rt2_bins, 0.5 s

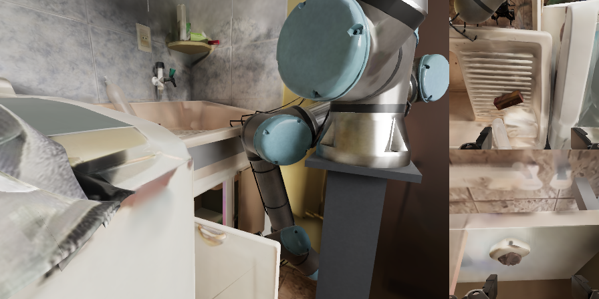R 361 135 115, 80 2 -59, 0 100 4, 82. L 374 270 964, 45 0 -89, -1 100 0, 88. Camera -3 688 660, 53 -82 -20, -84 -54 0

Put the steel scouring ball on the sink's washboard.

0 143 120 113 132 118 119 29 128 128 128 128 128 128 0
